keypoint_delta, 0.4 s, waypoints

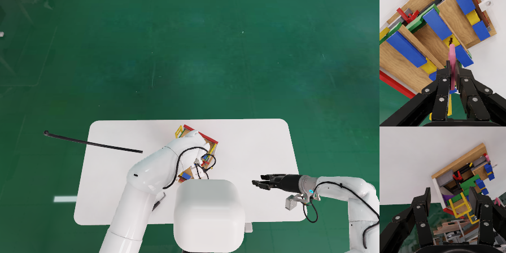R 322 1135 341, -49 81 32, -81 -30 -50, 53. L 4 1171 461, -6 96 26, -92 5 -39, 7. Camera 1393, 1 88 47, 100 -1 0

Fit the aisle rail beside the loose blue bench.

R500500500504501502496499498 L502525493500495517489497508
